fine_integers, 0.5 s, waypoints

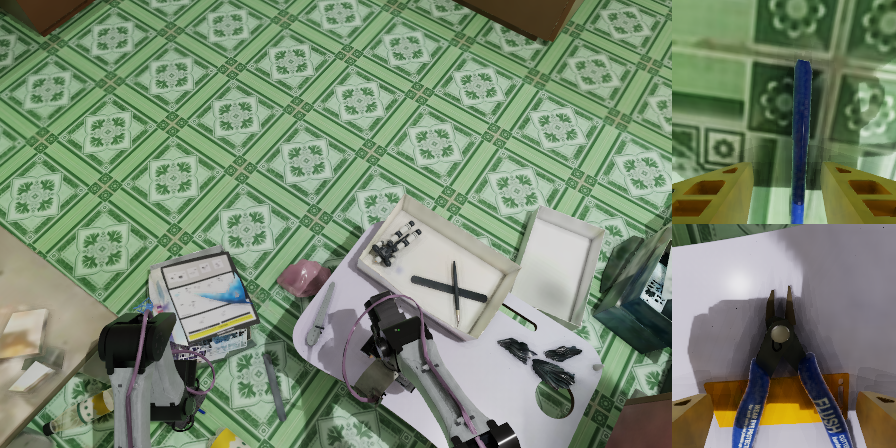R 333 -105 286, -1 -2 -100, 50 87 -2, 75. L 184 378 22, 4 21 -98, 95 -31 -3, 34. Camera 159 -15 1321, 42 7 -91, 17 -99 0
33332,-10507,28606,-8033,-30271,337,7469,18396,37847,2227,-24182,-17463,-2428,3450

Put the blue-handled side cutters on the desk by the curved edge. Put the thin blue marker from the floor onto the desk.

33314,-10440,27655,-8043,-30363,194,6389,18729,37332,1544,-24597,-17413,-2409,2421
